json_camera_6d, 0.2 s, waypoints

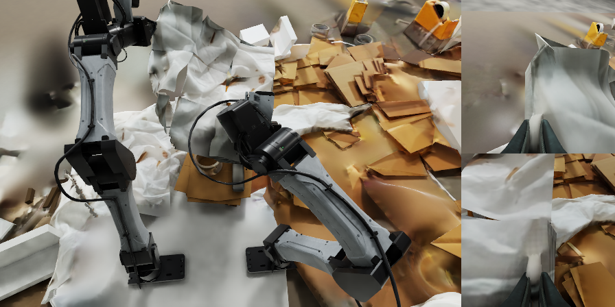R 70 -66 673, 14 -38 92, 99 6 -12, 9. L -219 -356 748, 42 -55 72, 90 20 -38, 9. Camera 838, -1 -57 -82
{"right": {"position": [0.070, -0.066, 0.673], "rotation": [0.009, -0.924, -0.381, 0.990, 0.061, -0.123], "gripper": 0.009}, "left": {"position": [-0.219, -0.356, 0.748], "rotation": [-0.065, -0.808, -0.586, 0.903, 0.202, -0.379], "gripper": 0.009}}

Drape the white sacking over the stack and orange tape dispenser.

{"right": {"position": [0.090, -0.067, 0.675], "rotation": [0.028, -0.919, -0.394, 0.982, 0.098, -0.158], "gripper": 0.000}, "left": {"position": [-0.204, -0.375, 0.773], "rotation": [-0.080, -0.807, -0.585, 0.907, 0.184, -0.378], "gripper": 0.000}}
